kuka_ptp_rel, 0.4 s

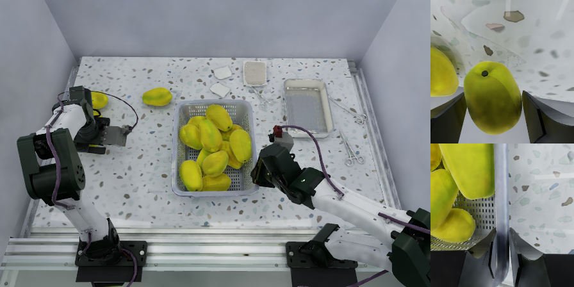R joints 44 63 33 -19 15 44, 221 -119 96, 65 26 -71, 2 -94 -33, 14. L joints 13 103 68 -44 -7 105, 349 441 61, 18 16 -97, -98 3 -17, 66. Camera -159 7 962, 49 0 -87, 1 -100 0

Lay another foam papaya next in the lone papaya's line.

R: GRIP(0.0)
L: PTP_REL {A1 0.07, A2 1.27, A3 -1.08, A4 2.44, A5 -0.04, A6 0.66}
L: GRIP(35.7)
